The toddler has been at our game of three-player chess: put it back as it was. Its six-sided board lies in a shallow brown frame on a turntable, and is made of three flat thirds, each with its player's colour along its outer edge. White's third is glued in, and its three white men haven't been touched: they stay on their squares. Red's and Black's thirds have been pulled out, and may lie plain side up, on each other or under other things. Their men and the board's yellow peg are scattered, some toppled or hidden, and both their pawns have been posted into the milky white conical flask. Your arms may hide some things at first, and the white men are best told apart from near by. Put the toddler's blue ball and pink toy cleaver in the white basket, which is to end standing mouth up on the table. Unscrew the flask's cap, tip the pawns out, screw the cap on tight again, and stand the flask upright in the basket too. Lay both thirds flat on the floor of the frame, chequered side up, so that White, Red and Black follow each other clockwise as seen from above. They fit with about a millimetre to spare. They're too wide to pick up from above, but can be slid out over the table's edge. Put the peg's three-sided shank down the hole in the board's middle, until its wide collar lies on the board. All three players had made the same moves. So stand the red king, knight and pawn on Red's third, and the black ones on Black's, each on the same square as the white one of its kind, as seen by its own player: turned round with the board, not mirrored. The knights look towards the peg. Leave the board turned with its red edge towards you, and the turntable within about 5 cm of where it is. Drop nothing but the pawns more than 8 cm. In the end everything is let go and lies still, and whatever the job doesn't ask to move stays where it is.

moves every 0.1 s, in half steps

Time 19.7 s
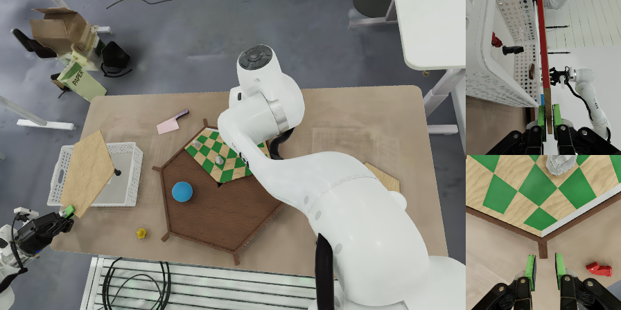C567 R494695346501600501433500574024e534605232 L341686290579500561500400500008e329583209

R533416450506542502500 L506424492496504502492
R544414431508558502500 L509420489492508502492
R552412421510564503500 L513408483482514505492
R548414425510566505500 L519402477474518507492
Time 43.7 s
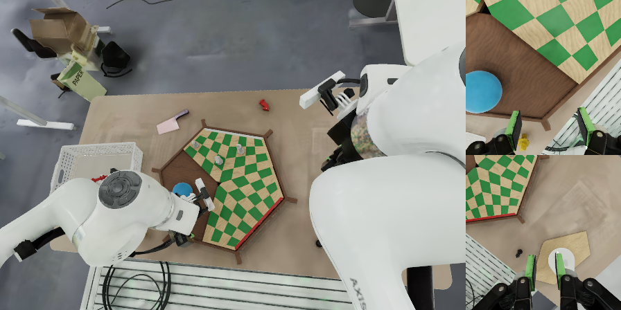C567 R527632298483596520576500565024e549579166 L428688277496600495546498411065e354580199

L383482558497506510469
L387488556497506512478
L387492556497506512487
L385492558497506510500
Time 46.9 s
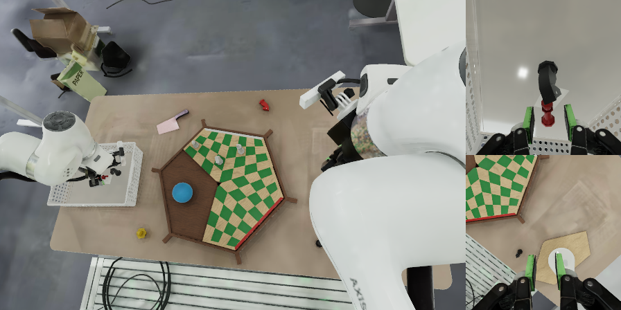C567 R527632298483596520576500565024e549579166 L343708319468594488532499405038e348586225

L496510502502500500461
L498506502502500500461
L498504502500500500464
L500502502500500500473
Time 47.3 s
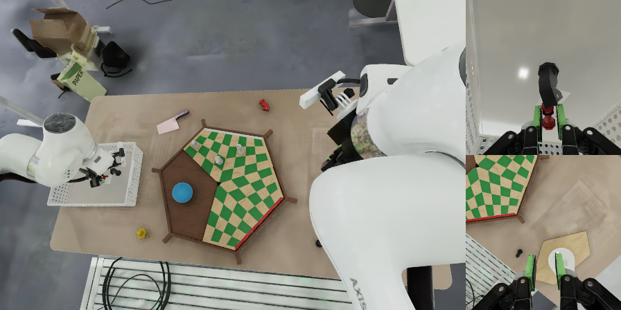C567 R527632298483596520576500565024e549579166 L342709319468594489532500405016e348586225

L500502502500500500482
L500502502500500500486
L500502502500500500486
L500502502500500500486
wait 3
L500484500
L500466500
L510430495498502496490
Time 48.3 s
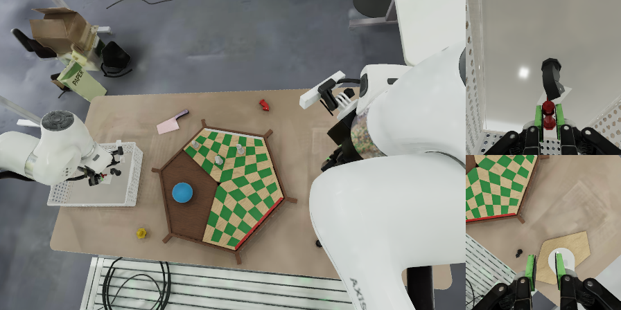C567 R527632298483596520576500565024e549579166 L342707320468594489532500405014e348586225

L519406489496502492490
L555402477489506477490
L582414467484512465490
L606434460482514455490
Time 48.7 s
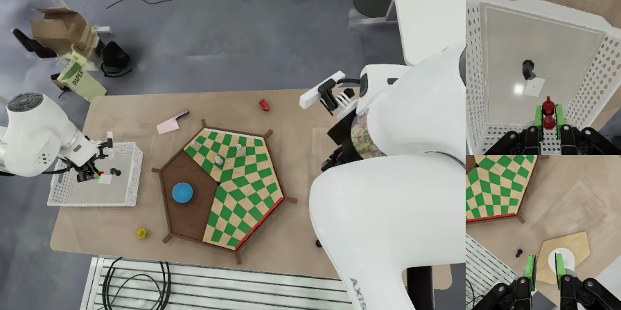C567 R527632298483596520576500565024e549579166 L355688316485597483524487404014e347583216

L610444458483514453490
L616456458485514449490
L616460458487514449490
L618466456489514447490
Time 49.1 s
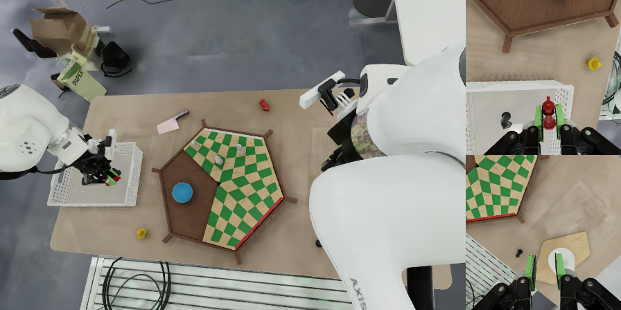C567 R527632298483596520576500565024e549579166 L379679307518594472506471405014e347582213

L620470455493512446490
L620476455497510448490
L620478453499508448490
L622482455501504448490
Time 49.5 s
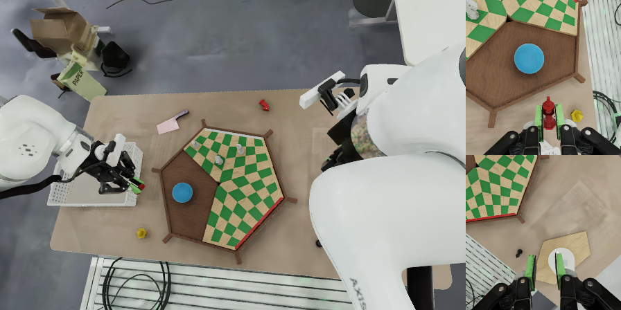C567 R527632298483596520576500565024e549579166 L404675298549580467488469406014e348581210

L620488457503502448490
L622492455507500452490
L622492455507496452490
L620496455509492453490
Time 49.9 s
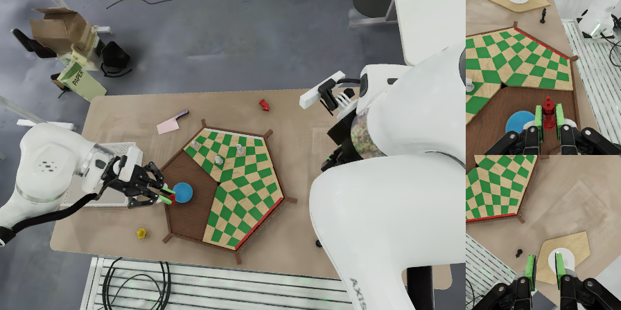C567 R527632298483596520576500565024e549579166 L430673290575559470479479405014e349581207

L618502460512490455490
L620512459514486459490
L620514459516484461490
L606534464514484467490
